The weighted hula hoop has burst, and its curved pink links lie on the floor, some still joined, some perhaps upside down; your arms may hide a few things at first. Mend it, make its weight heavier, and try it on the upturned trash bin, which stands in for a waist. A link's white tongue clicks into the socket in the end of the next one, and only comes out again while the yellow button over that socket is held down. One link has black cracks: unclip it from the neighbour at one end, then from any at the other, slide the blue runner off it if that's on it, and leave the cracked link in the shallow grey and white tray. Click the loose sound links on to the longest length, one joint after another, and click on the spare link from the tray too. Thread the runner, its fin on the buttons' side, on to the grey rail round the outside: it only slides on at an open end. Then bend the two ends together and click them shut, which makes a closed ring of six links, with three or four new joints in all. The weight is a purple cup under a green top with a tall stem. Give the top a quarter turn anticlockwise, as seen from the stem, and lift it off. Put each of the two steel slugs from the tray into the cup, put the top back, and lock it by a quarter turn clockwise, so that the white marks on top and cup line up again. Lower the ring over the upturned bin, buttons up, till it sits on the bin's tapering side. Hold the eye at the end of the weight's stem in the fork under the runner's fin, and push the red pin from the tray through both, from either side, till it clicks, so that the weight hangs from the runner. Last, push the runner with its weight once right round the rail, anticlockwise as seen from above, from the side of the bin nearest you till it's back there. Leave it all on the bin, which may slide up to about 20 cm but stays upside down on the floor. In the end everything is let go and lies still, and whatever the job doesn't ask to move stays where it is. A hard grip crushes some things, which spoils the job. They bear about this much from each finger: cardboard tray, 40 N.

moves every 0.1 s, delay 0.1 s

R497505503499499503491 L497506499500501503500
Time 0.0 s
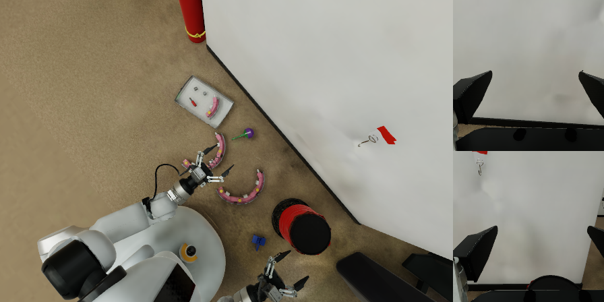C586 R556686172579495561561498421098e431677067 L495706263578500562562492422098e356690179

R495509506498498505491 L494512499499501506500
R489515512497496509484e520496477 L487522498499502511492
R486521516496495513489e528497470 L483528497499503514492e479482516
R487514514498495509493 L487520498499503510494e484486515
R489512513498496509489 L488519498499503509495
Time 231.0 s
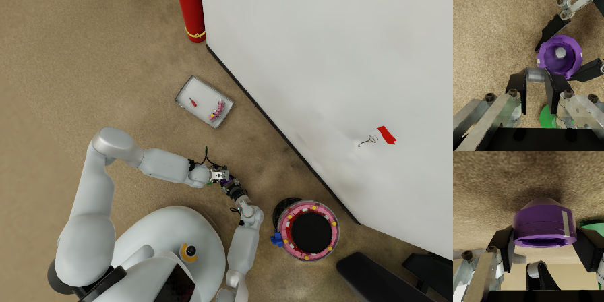C586 R493818232456569558420499440058e496714122 L491806239532595496494498400021e398680264

L510496490500505497490e511495507
L509496491500504497490e512494508
L508496496501504498490
L507496495500504498490
L509496494500504498490
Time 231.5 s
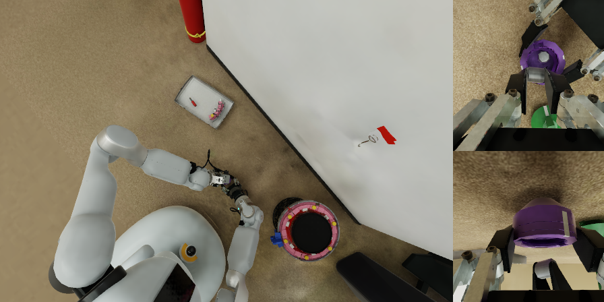C586 R493818232456569558420499440058e496714122 L493806235533594493487498401021e402679266

L508497494500503498490
L508497494500503498490
L506497498e507495505
L506496500e506495505
L506496503
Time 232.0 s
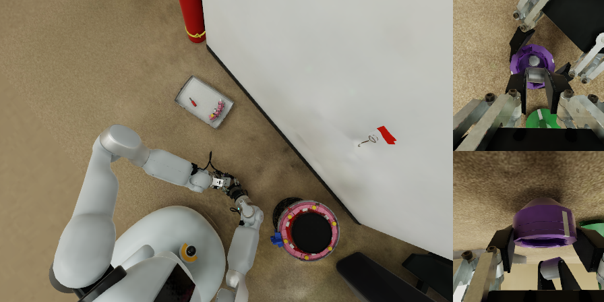C586 R493818232456569558420499440058e496714122 L494806232534594492483498401021e404679266

L506496501
L506496501
L506496501
L504497501
L503498501
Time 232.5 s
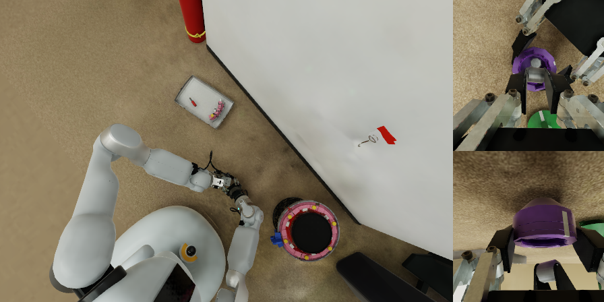C586 R493818232456569558420499440058e496714122 L495805233534594492483498401021e404678267

L502499501
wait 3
L500503501500504499490
L499506501500508499490
L495511502500510501490
L495513501500511501490
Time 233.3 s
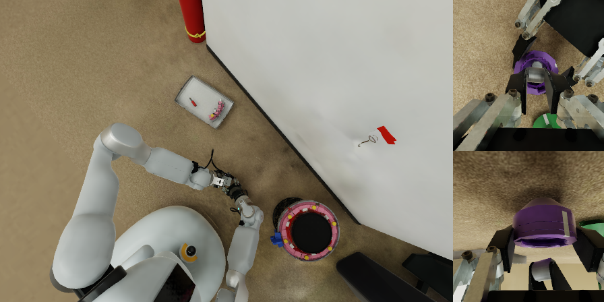C586 R493818232456569558420499440058e496714122 L495806233535593489475498403021e405678267

L497512502500506501490
L496511502
L497508499
L496507497
L496505497500501501505e505499501
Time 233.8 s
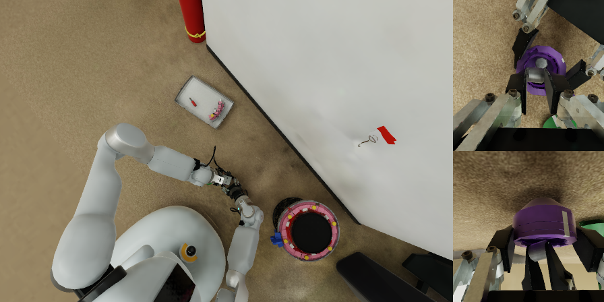C586 R493818232456569558420499440058e496714122 L495811234534593488469499405021e408678268

L497504497e505499501
L499502499
L498501499
L498501499
L498501499499500500514
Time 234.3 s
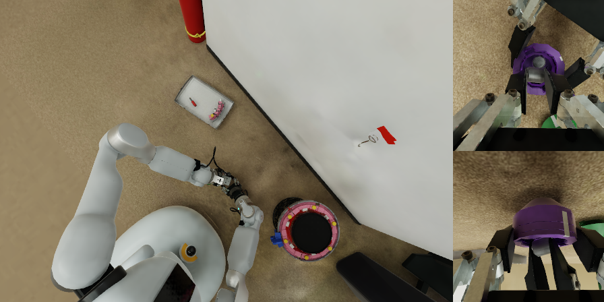C586 R493818232456569558420499440058e496714122 L495811233534593487468499405021e409678268

hold
L498501500
L498501501500500500493
L499501502501500500491
L499501502501500500493
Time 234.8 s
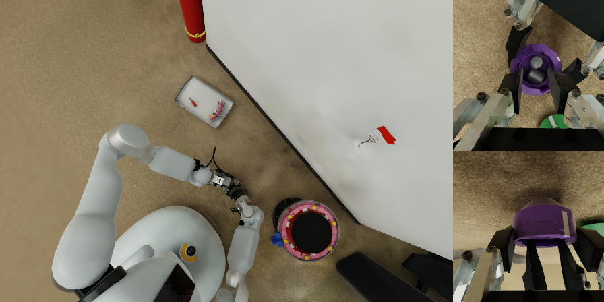C586 R493818232456569558420499440058e496714122 L495811233534593487468498405029e409678268

hold
hold
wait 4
L500494499
L500489500
L502484500
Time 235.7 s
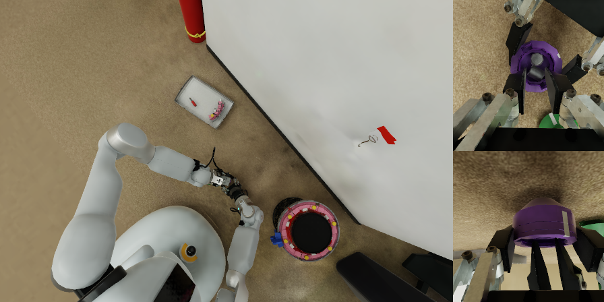C586 R493818232456569558420499440058e496714122 L494811233533593487467499405025e409677268

L503481501
L504486500
L505493501
L504498501
L503498502
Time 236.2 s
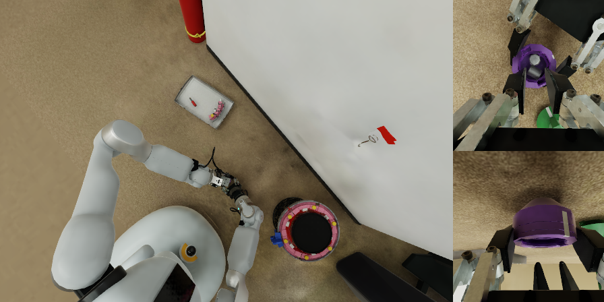C586 R493818232456569558420499440058e496714122 L494806233533593487467499405025e407675270

L503498501
L503498501
L503498501
L502499501
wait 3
L494498499499497500506
L488496499500494500506
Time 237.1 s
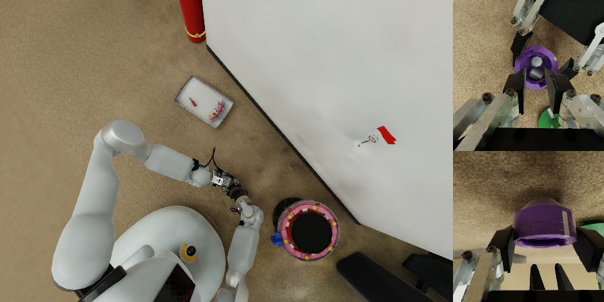C586 R493818232456569558420499440058e496714122 L494805233534593487468499405026e406674270

L475494497500490500511
L467491493499487500508
L475494494499492500505
L477493493499492499500
L474490497500488499500
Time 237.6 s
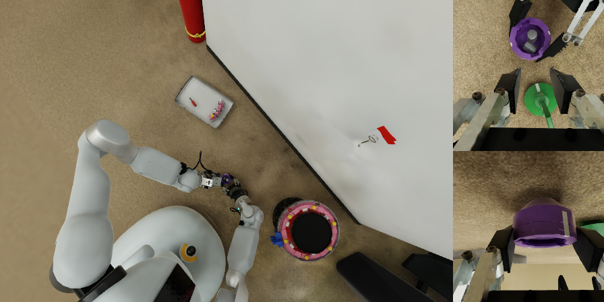C586 R493818232456569558420499440058e496714122 L483801233537593495487499401037e394672269

L468493494499489500500
L477493493499491499500
L481494496499492499500
L483495496499494499500
L486496498500495500500
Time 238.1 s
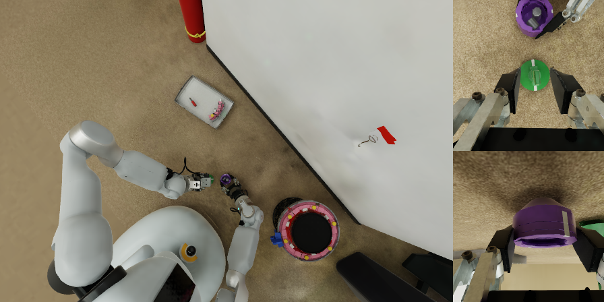C586 R493818232456569558420499440058e496714122 L471798232538592500503498400037e385670267

L489497497500496500500
L493498497
L492499498500497500500
L491499499500497500500
L491498498499497500500
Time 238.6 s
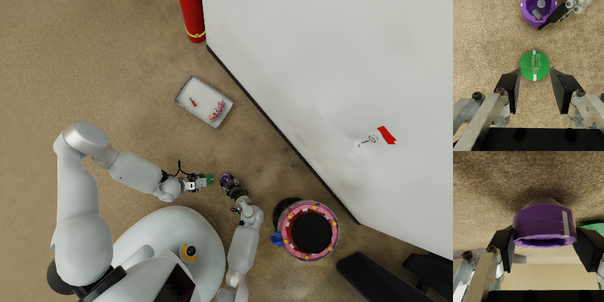C586 R493818232456569558420499440058e496714122 L466796231539592502509498400037e382668266

L491498499500497500500
L494499499
L497500498
L498500499
L498500499
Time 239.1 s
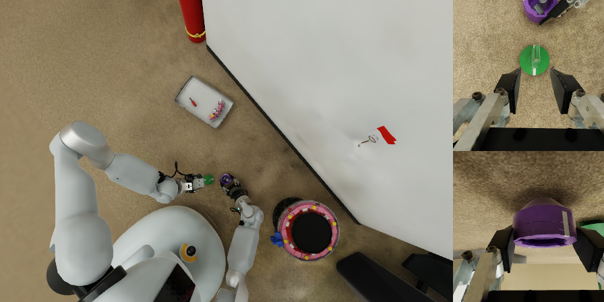C586 R493818232456569558420499440058e496714122 L464796231539592503512498401037e380668266

L498501499
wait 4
L501505500
L503510500
L508518499499499500500
L510523498
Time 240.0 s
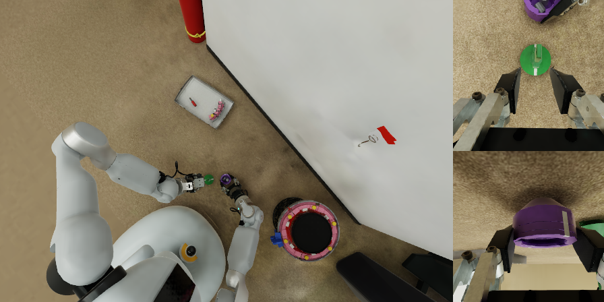C586 R493818232456569558420499440058e496714122 L465800231539592503513498401037e382670265

L507517499
L506514501
L507514501
L508513500
L506511501
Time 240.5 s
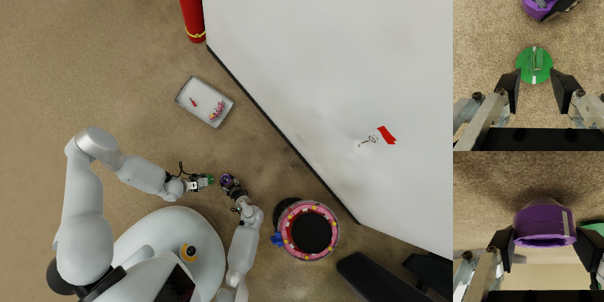C586 R493818232456569558420499440058e496714122 L468808232539592503513498401037e386675264

L504506500
L504505500
L505505499
L506506499
L505506499
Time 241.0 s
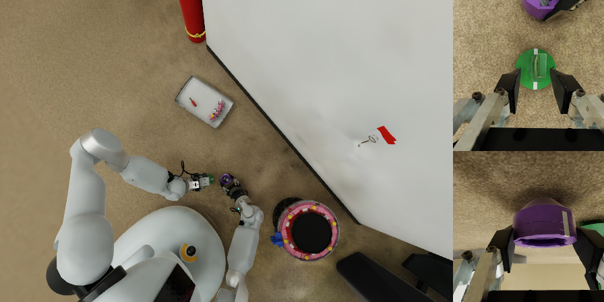C586 R493818232456569558420499440058e496714122 L469811232539592504513498401037e388678263

L504504499
L503503499500500499482
L504503499500500499482
L503502499499500500468
L502501499499500500477
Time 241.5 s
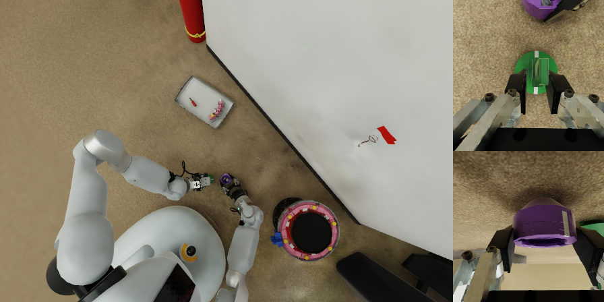C586 R493818232456569558420499440058e496714122 L470813232539592504513499401016e389679262

L502500500500500500489e497502497
L502500500500500500491
L502500499500500500491
L501500499500500500491
hold
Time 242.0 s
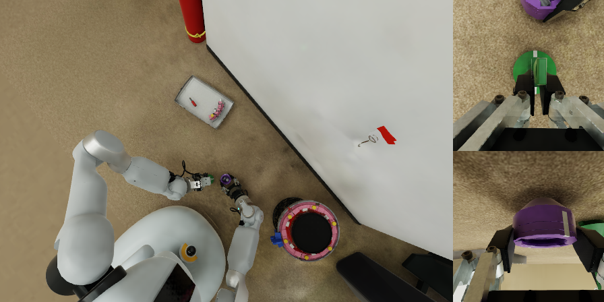C586 R493818232456569558420499440058e496714122 L471813232539592504513498401010e388680262

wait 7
L501496500
L501492500
L505481501
L508472504
L520463504
L526460503
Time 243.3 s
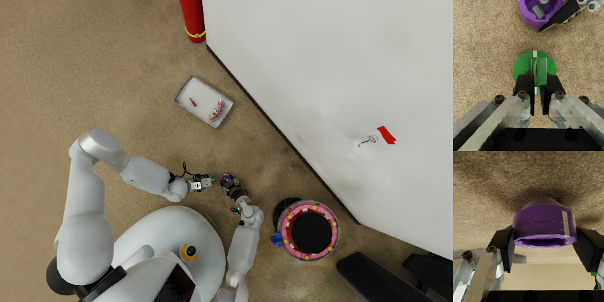C586 R493818232456569558420499440058e496714122 L473804231538593504513499401010e388677263

L534469503
L533483502
L526491502
L520499503e508508497
L517505505e508509496
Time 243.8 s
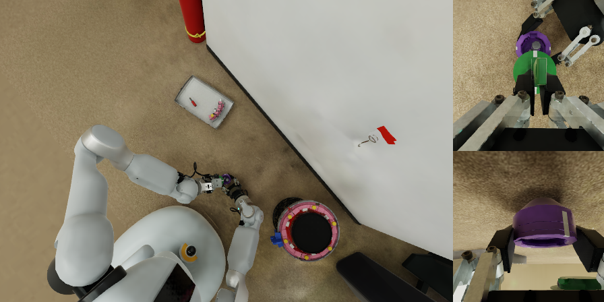C586 R493818232456569558420499440058e496714122 L486795232539592503513498401010e392677265

L515506502
L511506501
L510504502
L507501503
L506501503
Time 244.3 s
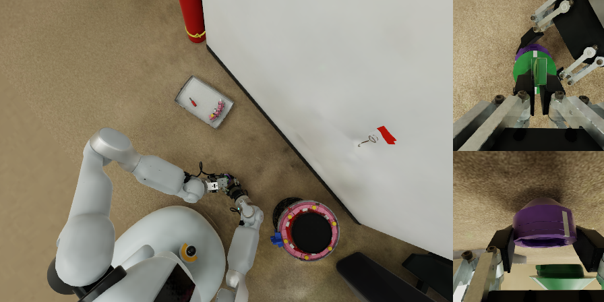C586 R493818232456569558420499440058e496714122 L491798232539592504513499401010e395681263

L507503502
L508504501
L508504502
L506502503
L504500502
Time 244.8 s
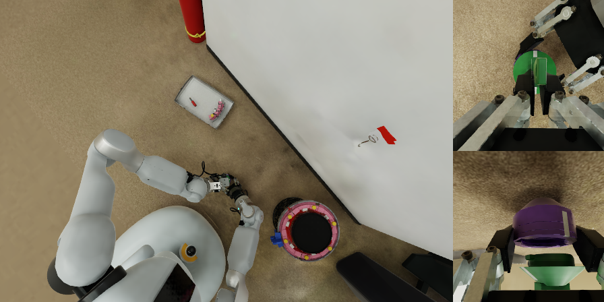C586 R493818232456569558420499440058e496714122 L494800232539592504513499401010e398682263

L502499502e504497504
L502499501e504497504
L502499502
hold
hold
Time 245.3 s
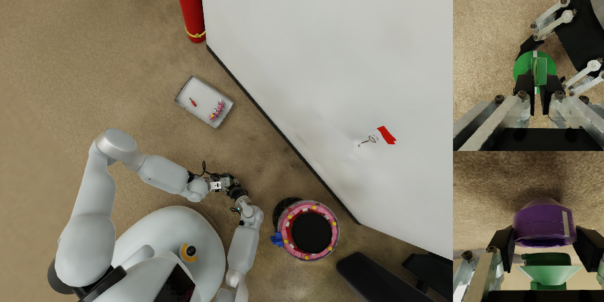C586 R493818232456569558420499440058e496714122 L494800232539592504513498401010e399682263

L501502500
L501505500
L500508499
L499509499
L499507498
L499506499
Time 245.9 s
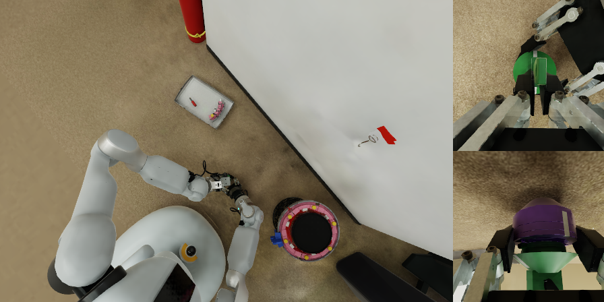C586 R493818232456569558420499441058e496714122 L495803233539592504513499401010e400683263

L500507499
L500507500
L500506500
L500503500
hold
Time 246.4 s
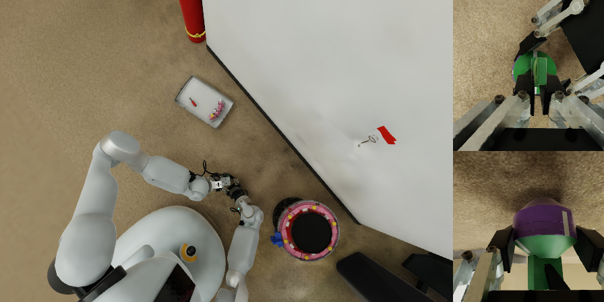C586 R493818232456569558420499441058e496714122 L495805233539592504513498401010e401684262

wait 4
L501501500500504500490
L501501500500508499491
L501500500500513499490
L500500501500517500490
L500500501500518500490
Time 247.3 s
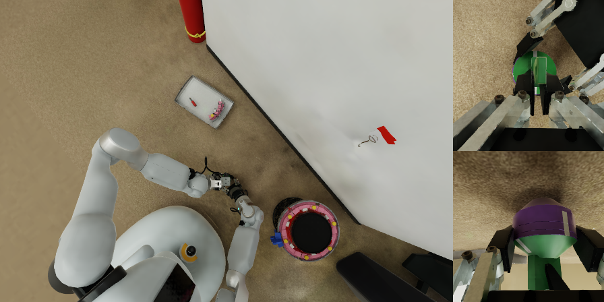C586 R494818232456569558420499441058e496714122 L495805233540592498498499400010e402681264

L500500501500518500490
L500500501500518500490
L501500501500518500490
L501500502500518500490
L501500502501518500490
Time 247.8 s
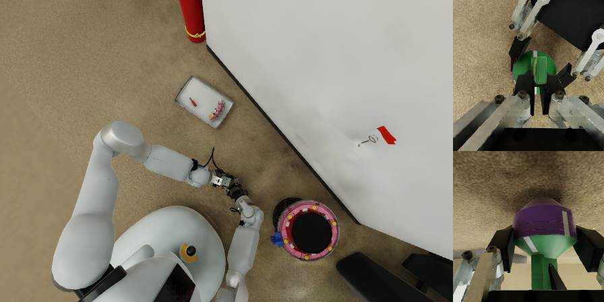C586 R494818232456569558420499441058e497714122 L496805232536592483462498407010e408674270

L501501502501518500490
L501501502500518500490
L500500502500518500490
L500500502501518500490
L501501502501518500490
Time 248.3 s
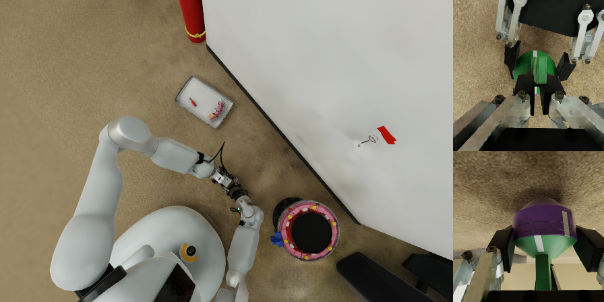C586 R494818232456569558420499441058e497714122 L496805232529592473434499425010e415670273

L501501502500517500490
L501500502500518500490
L501501501501518500490
L502501501501518500490e515499499
L501500501501518500490e515500498
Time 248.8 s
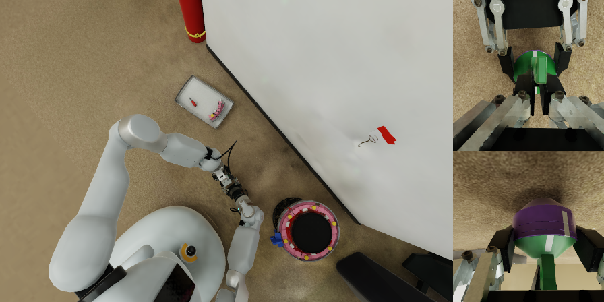C586 R494818232456569558420499441058e497714122 L497805231518592465413498451010e424667274

L502500501500517500490
L502501501500518500490
L502501501501518500490
L502501501501518500490
L502500501500513500490
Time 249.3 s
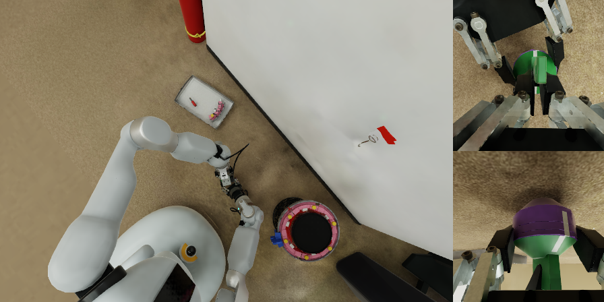C586 R494818232456569558420499441058e497714122 L497805231506592461402498479010e432667273

L502500501500509499490
L502501501500504499490
L502500501
L502500501
hold
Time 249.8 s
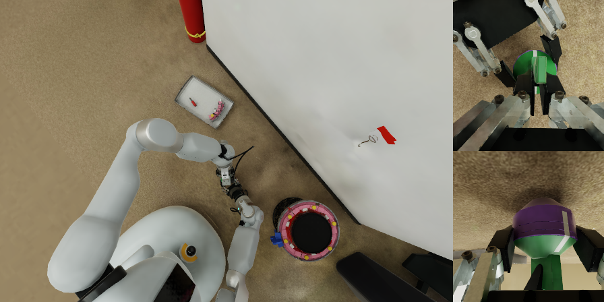C586 R494818232456569558420499441058e496714122 L497805231502592460401498490010e436666272

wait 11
L502500501501500500515
L502500501501500500515
L501500501500500500512
L498500501
L498501500
L498501500
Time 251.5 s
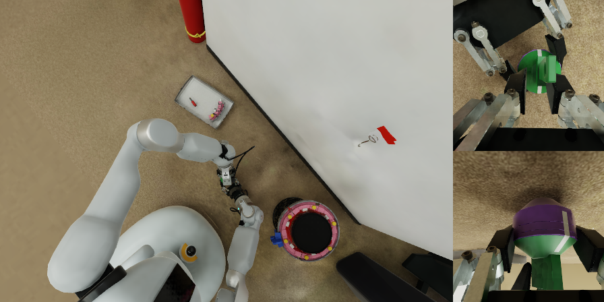C586 R493818232456569558420499440058e496714122 L498805231503592461401499490023e436666272

L498500500
L498500499500500500511
L499500499500500500511
L500500501500500500507
hold
hold
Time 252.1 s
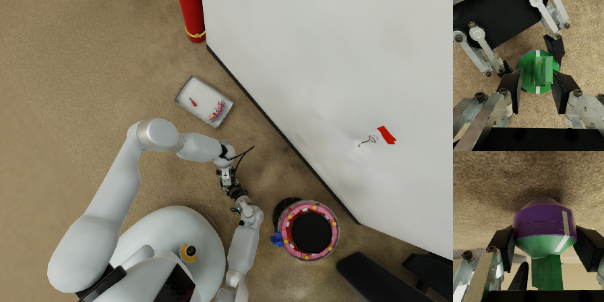C586 R493818232456569558420499440058e496714122 L497805231503592461401498490033e436665273

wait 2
L499495502
L499489505
L499474512
L499462517
L499463522502503498500
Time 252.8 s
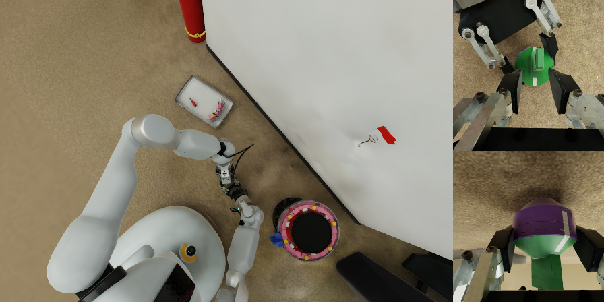C586 R493818232456569558420499440058e496714122 L496799234502592461401498490033e434662275

L498468522503507497500
L493483521505512497500
L490496523507515497500
L489503522507516497500e495496502
L490504524507517496500e494497502
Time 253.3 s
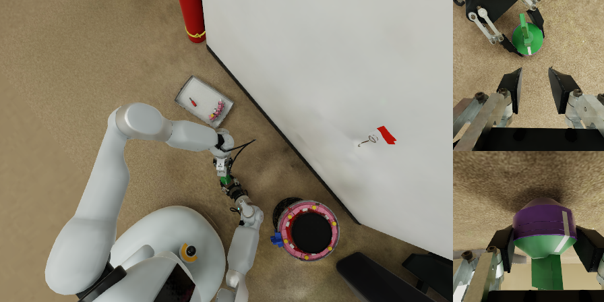C586 R493818232456569558420499440058e496714122 L493789246500595469401503510033e429651279

L490504523507517496500
L490504523507517497500
L490504523507517498500
L490504524507517498500
L490505524507517499500
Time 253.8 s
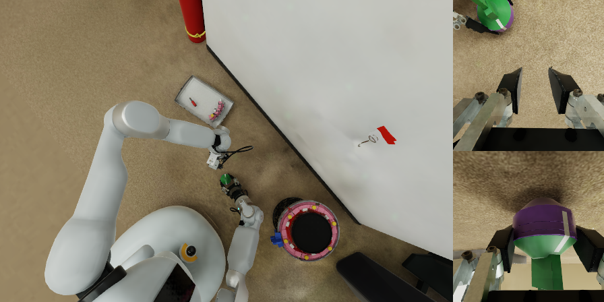C586 R493818232456569558420499440058e496714122 L486792259497599484411505545033e428649280

L490505524507517499500
L491504523506518500500
L491504523506518500500
L492504524507518500495
L489505523506518501495
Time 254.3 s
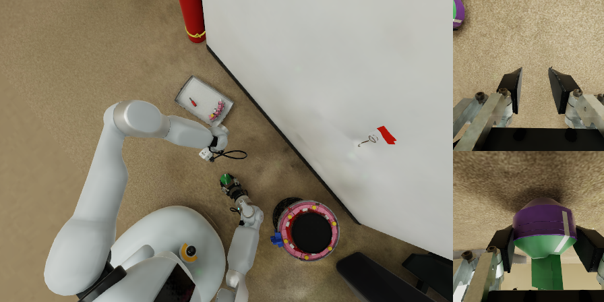C586 R493818232456569558420499440058e496714122 L481794270494600496428498569033e430647280

L491505522506518502500
L491505524506517503500
L491504523505518503500
L490504524506518503500
L490505524506518503500
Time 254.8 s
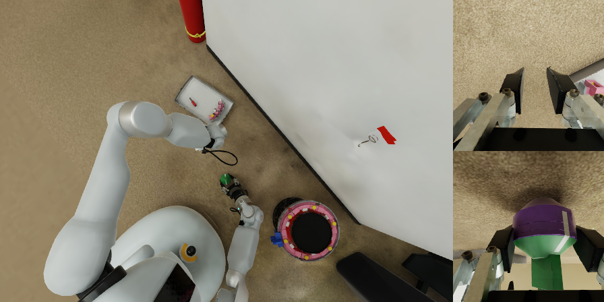C586 R493818232456569558420499440058e496714122 L474797284491599512458486590029e434645280

L491505522505518504500
L490504524505518505500
L491504524505518505500e521496495
L490504524505517506500e524496494
L490504526505518506500
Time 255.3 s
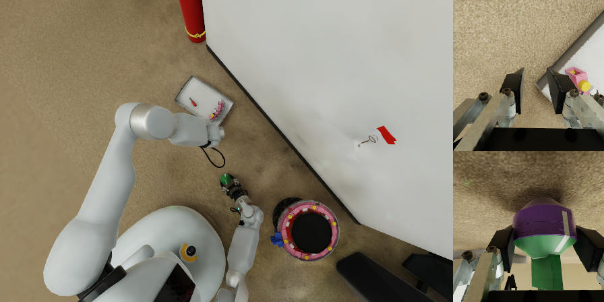C586 R493818232456569558420499440058e496714122 L467800295488596524492475597029e440645278

L490504526505518507500
L490504525505517507500
L491506523504517508500
L488506523504517508500e521506490
L489505524505517508500e522507488
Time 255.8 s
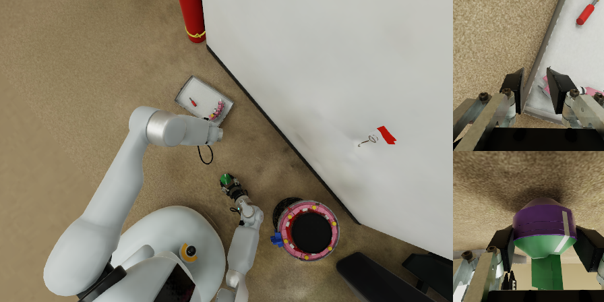C586 R493818232456569558420499440058e496714122 L462803308485592536526469591029e449647275

L489505524505517509500
L489506524504516510500
L489506523503516510500
L491505524504516510500
L492504520503513509500
